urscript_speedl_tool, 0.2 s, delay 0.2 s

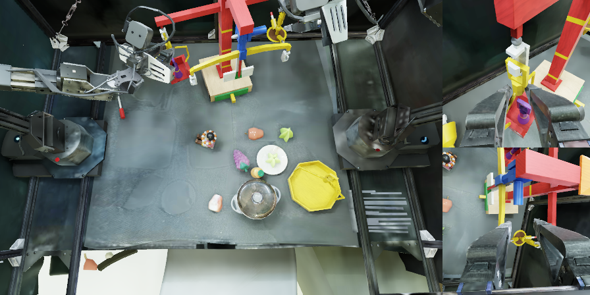R 127 416 396, -57 78 28, -28 -50 82, 27. L -150 605 470, 45 38 81, 87 0 -49, 16. Camera 828, 0 96 29, 100 0 0

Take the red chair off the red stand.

speedl(in_tool([0.000, 0.000, 0.000, 0.00, 0.00, 0.00]), a=5) # right
rq_move(143) # right
speedl(in_tool([0.022, 0.003, -0.011, 0.00, 0.00, 0.00]), a=5) # left
rq_move(255) # left
